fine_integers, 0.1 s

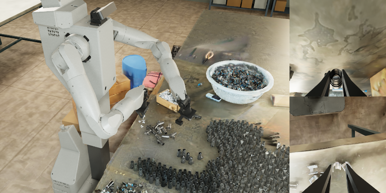R 311 100 23, -4 12 -99, 9 99 12, 24. L 621 149 45, 14 40 -91, -94 35 1, 19. Camera 899 -1446 1310, -29 77 -56, 94 35 0
31058,9988,2277,-1398,-30860,-1879,2403,62114,14917,4534,-15774,22688,3575,1923

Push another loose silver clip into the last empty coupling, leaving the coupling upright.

30601,9849,1429,-1424,-30764,-1745,2357,62111,14916,4528,-15768,22692,3572,1583
